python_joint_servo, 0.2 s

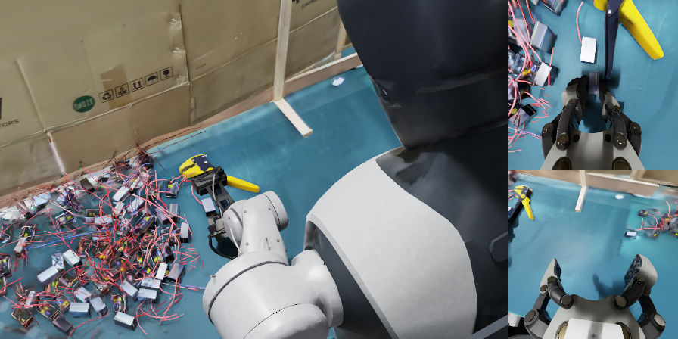R joints -109 -77 124 -132 -52 -28 62, 355 -349 169, 78 21 -60, 25 -97 -1, 121. L joints 86 -97 -68 -99 99 19 -61, 425 96 20, 58 0 -82, 0 -100 0, 17. Camera -280 410 1171, 55 -30 -78, -48 -88 0
right.servo_j([-1.894, -1.352, 2.157, -2.308, -0.900, -0.487, 1.080])
right.gripper.move(0.121)
left.servo_j([1.502, -1.694, -1.193, -1.735, 1.732, 0.338, -1.072])
left.gripper.move(0.017)

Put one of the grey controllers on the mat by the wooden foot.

left.servo_j([1.501, -1.695, -1.191, -1.750, 1.739, 0.336, -1.091])
left.gripper.move(0.000)
